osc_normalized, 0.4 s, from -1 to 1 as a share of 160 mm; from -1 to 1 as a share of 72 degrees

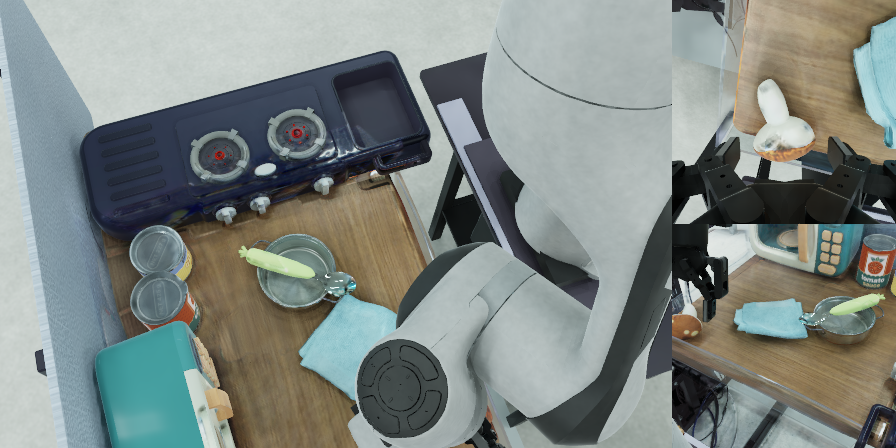R 233 190 48, -33 -2 -94, 26 -96 -7, 78. Camera 411 267 847, -12 -39 -91, -95 30 0

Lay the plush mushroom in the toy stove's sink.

[-0.012, 0.002, -0.029, 0.001, 0.002, 0.000, -0.84]
